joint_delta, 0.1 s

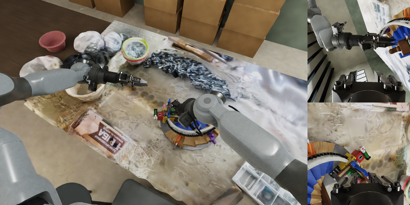R joints 46 62 -84 91 3 11 -43, 561 74 186, 28 46 -84, 15 85 51, 28. L joints 121 35 -54 -76 41 -31 -70, 560 211 316, 26 -97 -5, 33 14 -93, 44. Camera 135 -39 949, 47 23 -85, 44 -90 0

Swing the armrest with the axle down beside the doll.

R443435507471499569569501 L500500500500500500500501
